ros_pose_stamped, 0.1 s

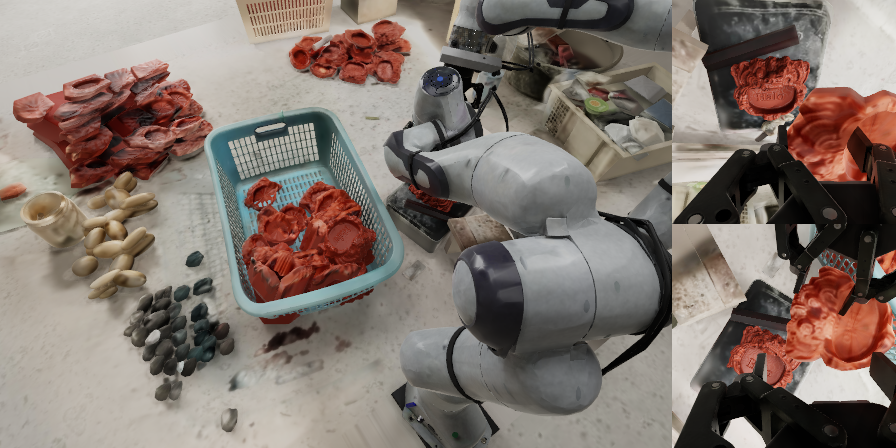R 494 -49 381, -24 33 -91, 72 69 7, 88. L 459 21 320, 23 -34 -91, 95 29 13, 54. Camera -19 605 1035, 48 -30 -82, -53 -85 0
right_pose: {position: {x: 0.4942, y: -0.0486, z: 0.3814}, orientation: {x: -0.375, y: -0.903, z: -0.112, w: 0.177}}
right_gripper: {position: 0.0879}
left_pose: {position: {x: 0.4585, y: 0.0214, z: 0.3203}, orientation: {x: 0.593, y: 0.778, z: -0.066, w: 0.196}}
left_gripper: {position: 0.0542}

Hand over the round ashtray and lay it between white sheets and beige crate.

right_pose: {position: {x: 0.4877, y: -0.0390, z: 0.3554}, orientation: {x: -0.379, y: -0.902, z: -0.109, w: 0.177}}
left_gripper: {position: 0.0145}
